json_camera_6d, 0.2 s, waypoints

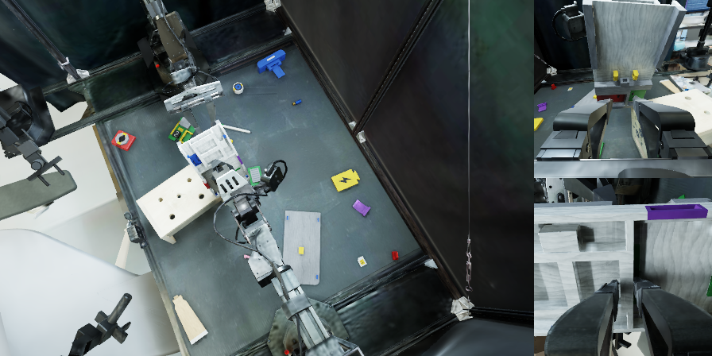R -120 -32 826, -44 -67 60, 26 54 80, 10. L -150 -115 877, 35 92 -15, -94 35 -5, 23. Camera 1037, 0 -30 -95
{"right": {"position": [-0.120, -0.032, 0.826], "rotation": [0.859, -0.508, 0.067, 0.259, 0.544, 0.798], "gripper": 0.010}, "left": {"position": [-0.150, -0.115, 0.877], "rotation": [-0.003, -0.162, -0.987, -0.936, 0.349, -0.055], "gripper": 0.023}}

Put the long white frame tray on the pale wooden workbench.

{"right": {"position": [-0.151, -0.027, 0.812], "rotation": [0.851, -0.510, 0.128, 0.346, 0.726, 0.594], "gripper": 0.000}, "left": {"position": [-0.192, -0.109, 0.875], "rotation": [0.151, 0.043, -0.988, -0.943, 0.304, -0.132], "gripper": 0.022}}
